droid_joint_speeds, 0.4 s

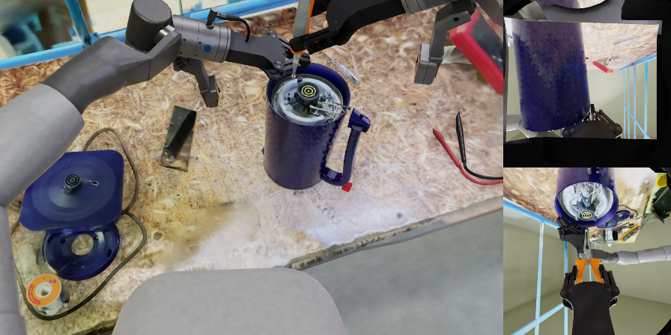R joints 119 43 -98 -68 -106 -36 -66, 521 -76 344, 18 80 -57, -98 22 -1, 56. L joints -97 18 99 -51 95 -11 52, 579 -97 219, 11 -93 -34, 99 12 -1, 3. Camera 19 6 803, 52 -2 -85, 0 -100 3

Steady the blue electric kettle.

[0.06, 0.01, 0.10, -0.08, 0.37, -0.60, 0.44, 0.33, 0.00, 0.00, 0.00, -0.01, 0.00, 0.00, -0.01, 0.78]
